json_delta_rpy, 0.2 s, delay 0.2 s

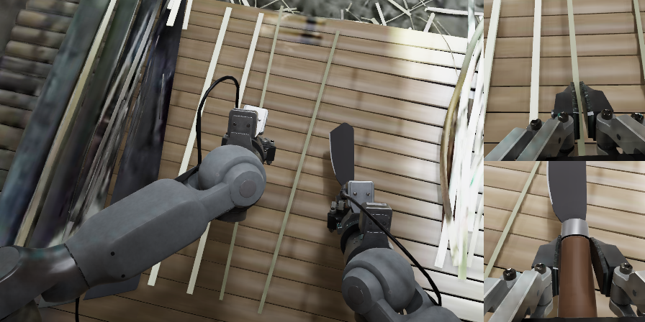R 630 -110 73, 69 13 -71, 19 -98 1, 27. L 711 76 66, 62 2 -79, 3 -100 0, 5. Camera 112 -32 1223, 43 9 -90, 21 -98 0

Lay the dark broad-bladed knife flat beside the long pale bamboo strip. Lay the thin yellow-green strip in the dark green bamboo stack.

{"right": {"position": {"x": 7.1, "y": 25.0, "z": 0.7}, "rotation": {"roll": -0.4, "pitch": -0.1, "yaw": -1.9}, "grip": 0.00}, "left": {"position": {"x": 2.8, "y": 24.4, "z": 3.2}, "rotation": {"roll": -0.2, "pitch": 0.0, "yaw": -0.1}, "grip": 0.00}}
